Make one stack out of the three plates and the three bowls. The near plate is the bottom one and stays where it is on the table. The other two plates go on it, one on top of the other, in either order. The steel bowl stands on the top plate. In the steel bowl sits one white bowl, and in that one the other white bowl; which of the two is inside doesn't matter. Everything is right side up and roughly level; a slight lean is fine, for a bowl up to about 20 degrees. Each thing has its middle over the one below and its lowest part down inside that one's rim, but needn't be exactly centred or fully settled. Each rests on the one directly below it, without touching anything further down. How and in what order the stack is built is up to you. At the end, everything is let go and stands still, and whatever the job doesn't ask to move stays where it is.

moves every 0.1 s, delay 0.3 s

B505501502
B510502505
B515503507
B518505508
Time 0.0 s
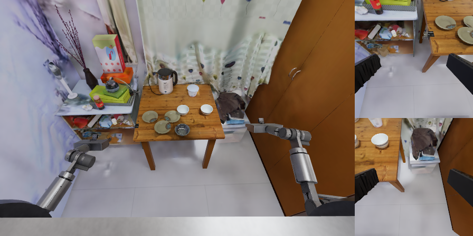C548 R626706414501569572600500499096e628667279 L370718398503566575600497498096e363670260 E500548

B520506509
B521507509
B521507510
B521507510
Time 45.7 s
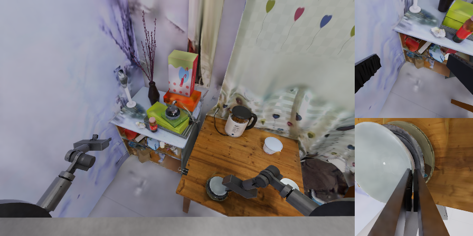C548 R574757327472595515586532461002e652666260 L372718399503566575600497499096e366670261 E500548

R500500500500500500506
hold
hold
hold
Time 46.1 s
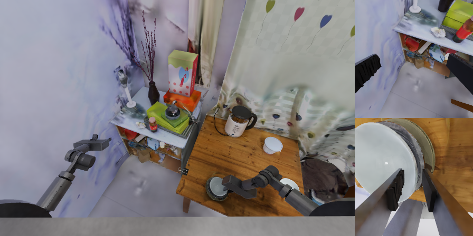C548 R574757327472595514586531461024e651667261 L372718399503566575600497499096e366670261 E500548

R501497500
R502493499
R503492499500500500516
R503491499500500500516
R503490499
R503491499
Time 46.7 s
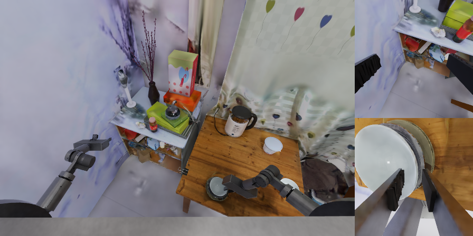C548 R574755327472595514587531461030e652666260 L372718399503566575600497499096e366670261 E500548

R502491500
R501490500
R500490500
R500490500
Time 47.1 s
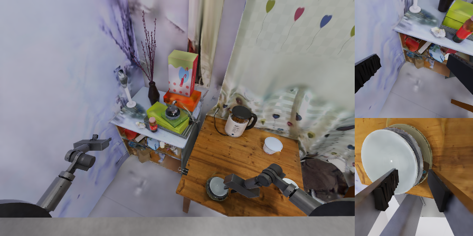C548 R575751326472595514587531461040e654666260 L372718399503566575600497499096e366670261 E500548

R500494500
hold
hold
hold
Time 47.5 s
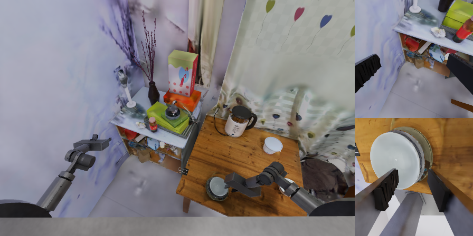C548 R575747326472595514587531461040e655665260 L372718399503566575600497499096e366670261 E500548

R510504498499503500500e505498495
R536514491496513501500e519492481
R571524482493525502500e536483465
R603527477492533501500e549471455
R628521477493538499500e556460454
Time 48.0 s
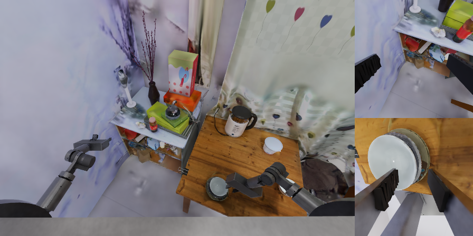C548 R580748325472595514584531456040e658664257 L372718399502566575600497499096e366670261 E500548

R643509480496540497500e557451457
R645495487500537495500e553446466
R630484493503531495500e545448476
R603480498504523495500e534457486
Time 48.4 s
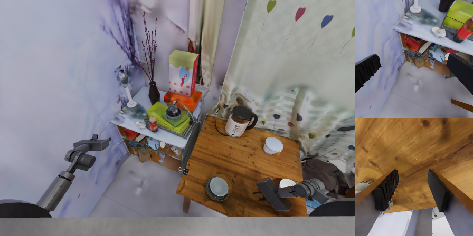C548 R627757318479596519548527416040e678651240 L372718399503566575600498499096e366670261 E500548

R561485500503512496500e520473494
R522494499500504498500e507490498
R504499499
hold
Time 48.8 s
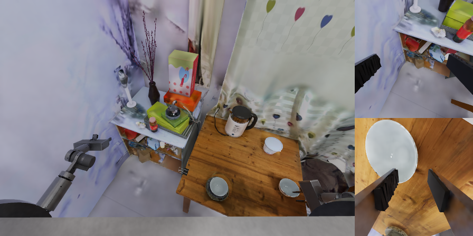C548 R676751316496596529511529405040e696632230 L372718399503566575600498499096e366670261 E500548

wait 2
R498504501
R497508501
R496510501
R496511501
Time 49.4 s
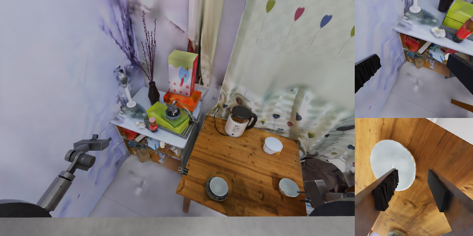C548 R680750316498596529509529405040e697630230 L372718399503566575600498499096e366670261 E500548

R497511502
R497512503
R498512503
R499511503
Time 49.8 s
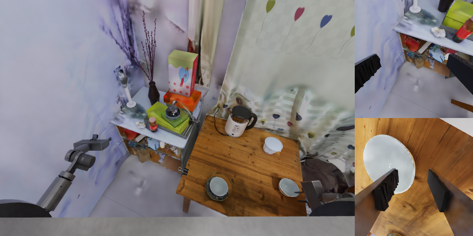C548 R679755317498596529509529405040e694633231 L372718399503566575600498499096e366670261 E500548

R499506502
R499505502500500501484
R499508502500500500484
R499505501500499500495
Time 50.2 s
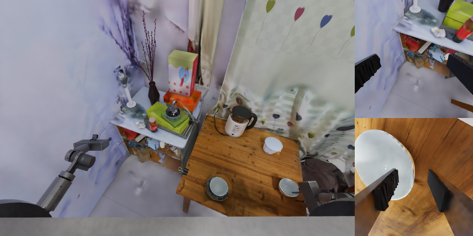C548 R678759318498596529509529405040e692637233 L372718399503566575600498499096e366670261 E500548

R499503501
R501504501
R500503501500500500475
R499501500500500500475
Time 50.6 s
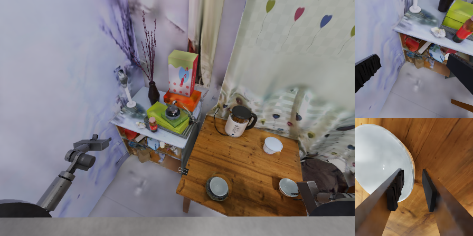C548 R678762318497596529509529405025e691638234 L372718399503566575600498499096e366670261 E500548

hold
hold
hold
R500497500
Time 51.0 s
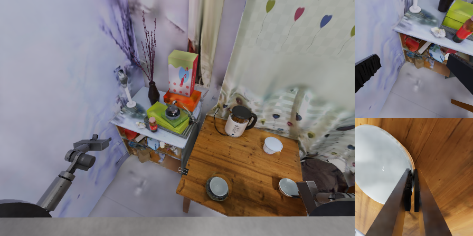C549 R675764314497596529509529405003e688640230 L368719394502566575600498499096e364671255 E500548

R500493500
R500489500
R500487500
R501487500
R501487500
R501493500
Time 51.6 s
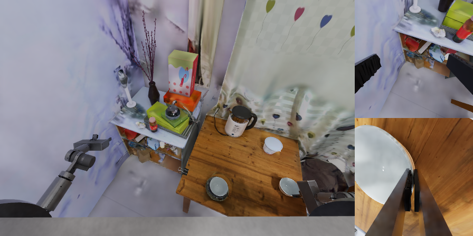C548 R677759319497596529509529405003e692637233 L372718399503566575600498499096e366670261 E500548

hold
hold
hold
R490501502500498501497e498503501
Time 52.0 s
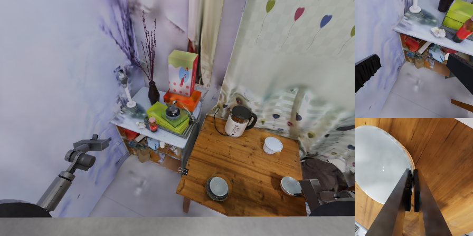C548 R678755319497596529509529405003e694635233 L372718399503566575600498499096e366670261 E500548

R462502506499493503497e493511507
R428500511498487505497e487520515
R402495515498481507497e482526524
R386488517499476508497e479530533
R381479515501472506497e475530540
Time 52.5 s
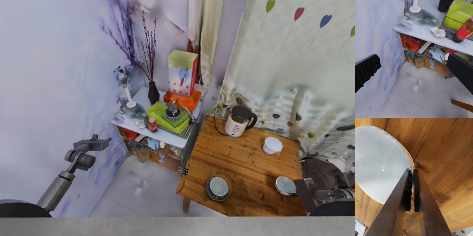C549 R662757316491596527516528405004e689639231 L368719394502566575600498499096e364671255 E500548

R385470512502470504497e473528546
R397465509504469502497e473524550
R414464506506470499497e474518551
R433466504506473497497e477512549
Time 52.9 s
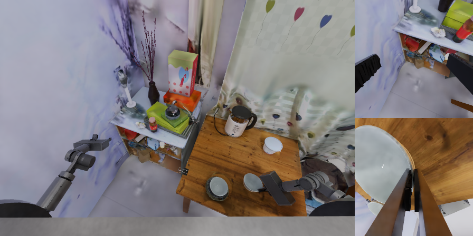C549 R613750320474595518549529418004e679651246 L368719394502566575600497499096e364671255 E500548

R451470504507477497497e481507542
R468478503506483497497e486503531
R482487502504491498497e491501520
R493495501502497499497e497500507
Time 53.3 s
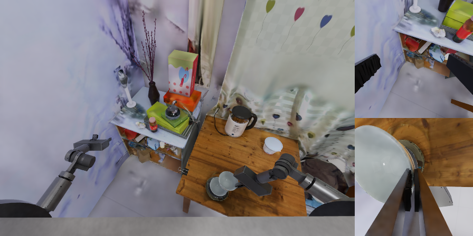C549 R579735322469594512580532449004e669659266 L368719394502566575600497499096e364671255 E500548

hold
hold
hold
hold
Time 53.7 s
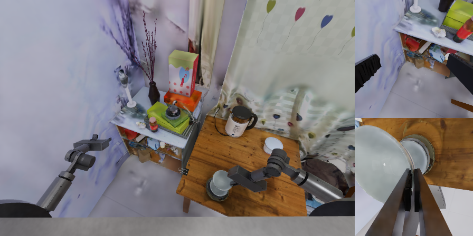C548 R575729327471595513586532460004e668658279 L372718399503566575600497499096e366670261 E500548

R500504500
R500508500
R500511500
R500513500
R500513499
R500513499
